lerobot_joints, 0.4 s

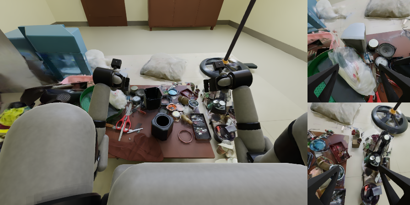R joints -4 17 6 -129 7 80 -2, 594 -276 179, 74 -11 -66, 1 -98 18, 89. L joints -6 17 4 -128 9 81 -2, 599 259 184, 74 8 -66, -4 -99 -17, 89. Torso joints 22. Base. Camera 66 62 578, 70 0 -72, 0 -100 1
{"right_j1.pos": -4.5, "right_j2.pos": 17.4, "right_j3.pos": 5.6, "right_j4.pos": -128.6, "right_j5.pos": 7.4, "right_j6.pos": 80.5, "right_j7.pos": -2.3, "right_grip.pos": 99, "left_j1.pos": -5.7, "left_j2.pos": 16.7, "left_j3.pos": 4.2, "left_j4.pos": -128.2, "left_j5.pos": 8.5, "left_j6.pos": 80.8, "left_j7.pos": -2.0, "left_grip.pos": 99, "t1.pos": 21.6, "forward.pos": 0.0, "left.pos": 0.0, "turn_left.pos": 0.0}

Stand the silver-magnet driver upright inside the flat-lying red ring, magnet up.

{"right_j1.pos": -4.5, "right_j2.pos": 17.4, "right_j3.pos": 5.6, "right_j4.pos": -128.6, "right_j5.pos": 7.4, "right_j6.pos": 80.5, "right_j7.pos": -2.3, "right_grip.pos": 99, "left_j1.pos": -12.3, "left_j2.pos": 26.8, "left_j3.pos": -3.0, "left_j4.pos": -120.6, "left_j5.pos": 11.3, "left_j6.pos": 79.1, "left_j7.pos": -12.4, "left_grip.pos": 73, "t1.pos": 21.6, "forward.pos": -0.2, "left.pos": 0.0, "turn_left.pos": 0.0}
